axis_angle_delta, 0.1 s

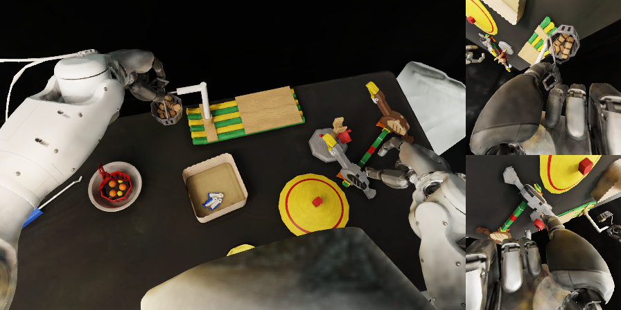R 403 -349 102, 35 23 -91, -59 81 -2, 42, tips -58 -64 202, -54 -116 202, -28 -75 100, -8 -78 94, 10 -86 82. L 635 104 192, 2 -30 -95, 100 3 2, 12, tips -43 85 192, -43 106 192, -26 77 97, -6 80 93, 13 86 84. Camera 180 34 788, 41 -8 -91, -20 -98 0

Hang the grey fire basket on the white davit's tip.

right position: 0.0 0.0 0.0; rotation: 0.58 0.79 0.22 0.1; gripper: 4.4; thumb: 0.0 0.0 0.0; index: 0.0 0.1 0.0; ring: 0.0 0.0 0.0
left position: 0.0 0.0 0.0; rotation: -0.09 -0.40 -0.91 0.2; gripper: 3.8; thumb: -0.1 -0.1 0.1; index: -0.1 0.2 0.1; little: 0.0 0.0 0.0
